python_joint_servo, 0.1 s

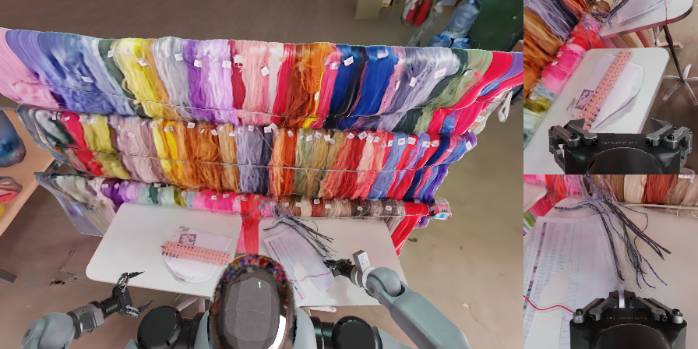R joints -153 19 88 135 73 -32 -3, 326 -264 3, 52 40 -76, 47 -87 -14, 9. L joints 169 -70 -112 -130 -31 -31 53, 174 391 117, 63 -44 -64, -78 -36 -51, 101. Camera -94 -19 1076, 63 3 -77, 4 -100 0
right.servo_j([-2.670, 0.326, 1.543, 2.353, 1.282, -0.556, -0.056])
right.gripper.move(0.009)
left.servo_j([2.956, -1.214, -1.953, -2.263, -0.536, -0.542, 0.926])
left.gripper.move(0.101)

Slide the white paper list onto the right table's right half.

right.servo_j([-2.675, 0.389, 1.580, 2.310, 1.248, -0.567, -0.141])
right.gripper.move(0.000)
left.gripper.move(0.102)
